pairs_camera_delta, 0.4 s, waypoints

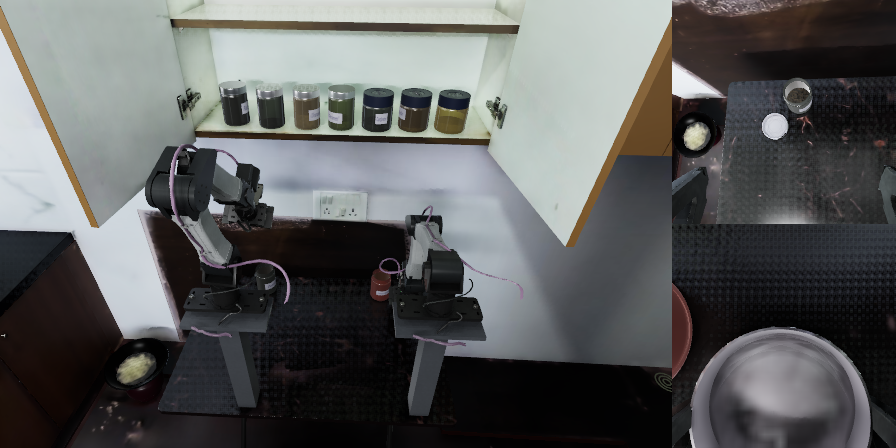R 265 299 1509, 0 41 91, 100 3 -2, 76. L -260 -12 1170, -10 25 96, 99 12 7, 89. Camera 1141, 0 -81 -58

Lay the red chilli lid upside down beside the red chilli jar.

R: position x=+2 y=+6 z=-2 rotation rx=-0.8 ry=+1.0 rz=-0.1 grip=-41 | L: rotation rx=+0.0 ry=+0.0 rz=+0.1 grip=+1
